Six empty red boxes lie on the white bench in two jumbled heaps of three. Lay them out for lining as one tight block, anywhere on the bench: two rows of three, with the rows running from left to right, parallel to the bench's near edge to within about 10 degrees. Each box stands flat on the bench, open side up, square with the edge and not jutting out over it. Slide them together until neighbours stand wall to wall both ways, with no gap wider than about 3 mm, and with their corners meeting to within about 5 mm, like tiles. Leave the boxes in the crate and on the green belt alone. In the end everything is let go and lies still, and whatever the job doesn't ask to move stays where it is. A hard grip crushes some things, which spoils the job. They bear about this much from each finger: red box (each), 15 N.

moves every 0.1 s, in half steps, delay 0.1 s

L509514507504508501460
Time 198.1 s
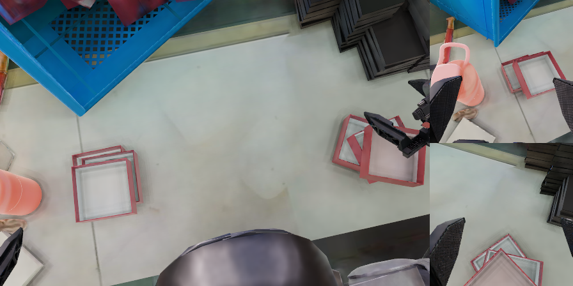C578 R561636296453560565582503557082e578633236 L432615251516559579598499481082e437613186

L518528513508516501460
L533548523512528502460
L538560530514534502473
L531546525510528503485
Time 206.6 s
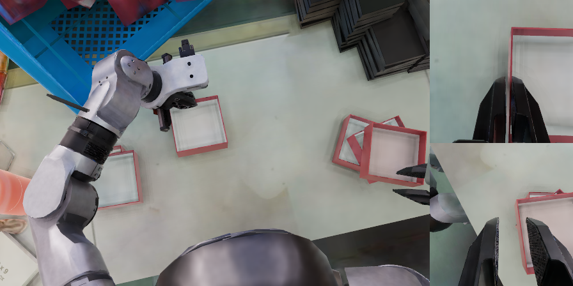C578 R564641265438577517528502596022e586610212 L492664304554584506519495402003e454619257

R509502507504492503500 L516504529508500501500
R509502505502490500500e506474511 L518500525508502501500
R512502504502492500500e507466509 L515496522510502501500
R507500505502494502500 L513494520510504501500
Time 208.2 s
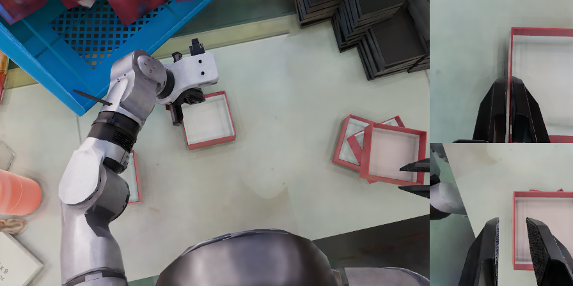C578 R566643266436576509517502599022e588601217 L495671307553584508521496402003e461621260

R501494504 L509482509506504501500
R501494504 L509484509506504501500
R501494504 L511482508506504499500
R501494504 L511482508506504499500
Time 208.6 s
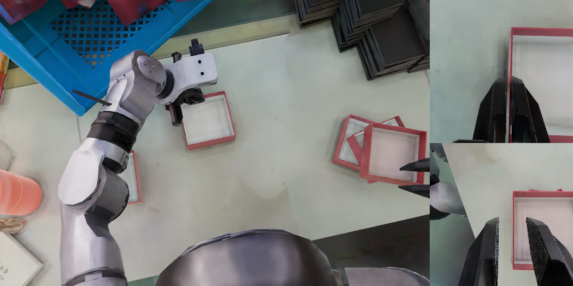C578 R566643266436576510517502599022e588601217 L495671307553584508521496402003e461621260

R503494505 L511482508506506499500
R503494505 L507484509506504501500
R503494505 L507484509506504501500
R501494504 L509482509506504499500
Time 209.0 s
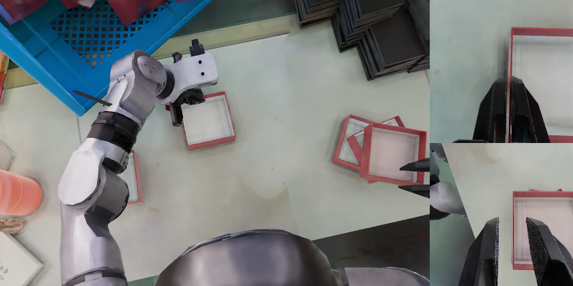C578 R566643266436576510517502599022e588601217 L495671307553584508521496402003e461621260

R501494504 L509482509506504499500
R501494504 L509482509506504499500
R503494505 L509482509506504501500
R503494505 L509482509506504501500
R503496505 L509482509506504499500
R501496504 L509482509506504499500
R501496504 L509482509506504499500
R502496502 L509482509506504499500
R502496502 L509482509506504501500
R502496502 L509482509506504501500
R504496503 L509484507506504501500
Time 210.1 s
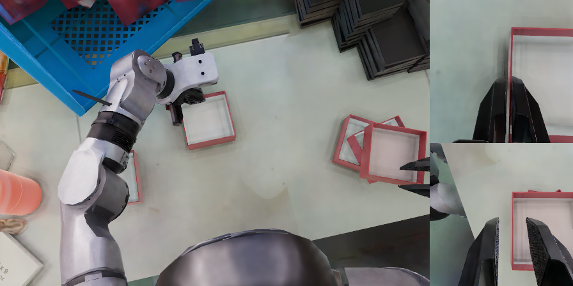C578 R566643266436576510517501599022e588601217 L495671307553584508521496402003e461621260

R504496503 L509486507506504499500
R504496503 L507486507506504499500
R502496502 L505488507
R502496502 L505488507
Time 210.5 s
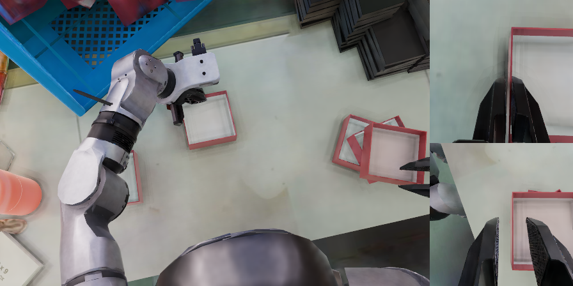C578 R566643266436576510517501599022e588601217 L495670307553584509520497402003e461621260

R502496502 L505488507
R504496503 L505488507
R503508505 L505492507
R501522504 L505496509
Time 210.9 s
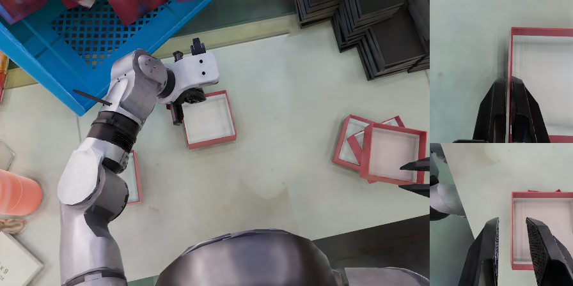C578 R566643266436576511518501598022e588601217 L495670308553584509520497402003e461621260

R502532502 L507498509506502501500
R502536500500498498500 L507498509506502501500
R502536500e502494514 L507496509506502501500
R502536500e502492516 L505496509506502501500
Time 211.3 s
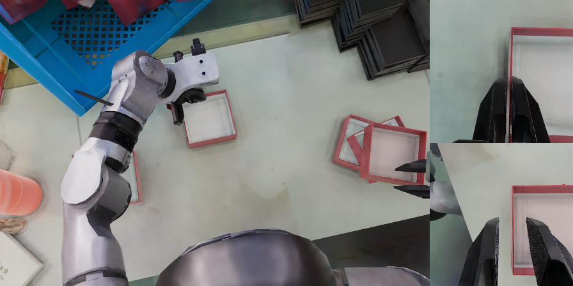C578 R567649267436576511518501598022e588602218 L495672308553584510521498402003e462621260

R500534500 L505496507
R500532502 L505494505
R500522500500500500483 L505492505
R502512498498500498483 L507492505
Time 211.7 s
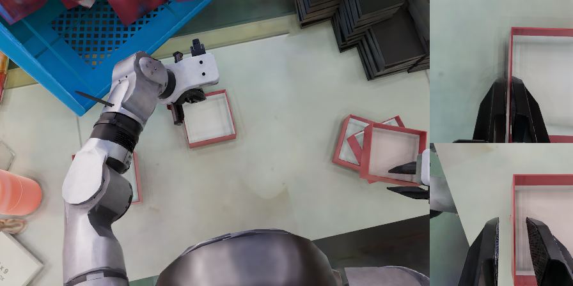C578 R566654267436576510518501598012e589602220 L495672308553584511521499402003e462621260

R500504500498500498493 L507490505
L505490505
L505490505
L505490505
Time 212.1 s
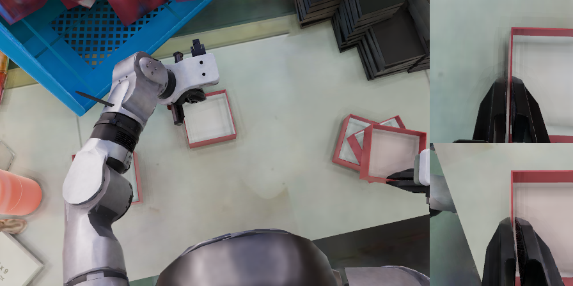C578 R567655267436576510518501598002e589602220 L495672308553584511521499402003e462621260

R502500500504500499500 L505490505504504501520
R502500500509500497500 L505490505504504501520
R502500500512500498500 L505492505504502501512
R502500500514500498500 L505492505
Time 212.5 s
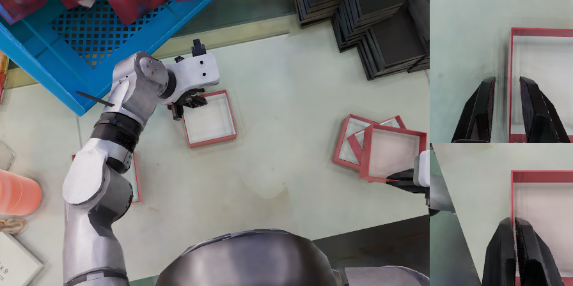C578 R567655267437577513518498598002e589602219 L495672308553584511521499402022e462621260

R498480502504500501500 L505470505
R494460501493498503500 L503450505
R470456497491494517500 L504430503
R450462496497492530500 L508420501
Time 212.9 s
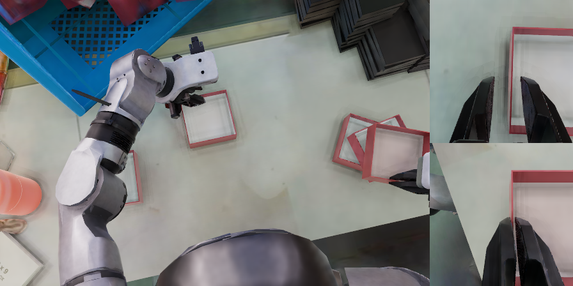C578 R566651266435575512517499599002e588602218 L494668309551585512521500402022e459620259

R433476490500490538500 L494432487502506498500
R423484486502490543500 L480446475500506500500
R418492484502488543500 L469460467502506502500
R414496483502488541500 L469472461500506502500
